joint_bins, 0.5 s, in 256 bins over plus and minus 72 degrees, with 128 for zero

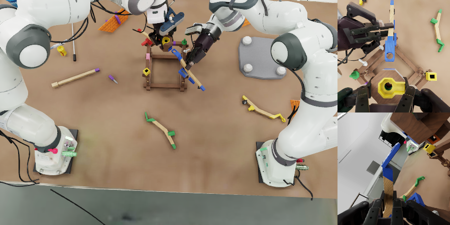R joints 18 41 11 -95 55 80 -86, 338 -74 210, -84 51 -17, 43 45 -79, 17. L joints -22 21 -26 -97 -6 118 91, 425 27 262, -18 -20 -96, -73 69 0, 57. Camera -262 -6 1205, 35 0 -94, 5 -100 2

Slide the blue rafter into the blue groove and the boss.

128 130 128 131 128 126 128 0 128 128 128 128 128 128 128 49
